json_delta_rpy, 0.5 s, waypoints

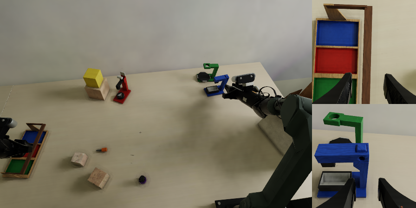R 515 -432 81, 86 11 -49, 13 -99 1, 31. L 282 409 123, 42 -5 -91, -13 -99 -1, 39. Camera 4 -34 723, 57 -5 -82, -9 -100 0

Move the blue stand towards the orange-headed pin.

{"right": {"position": {"x": 31.5, "y": 5.4, "z": -24.2}, "rotation": {"roll": 0.4, "pitch": -0.2, "yaw": 0.0}, "grip": 0.38}, "left": {"position": {"x": 0.0, "y": 0.0, "z": -0.1}, "grip": 0.40}}
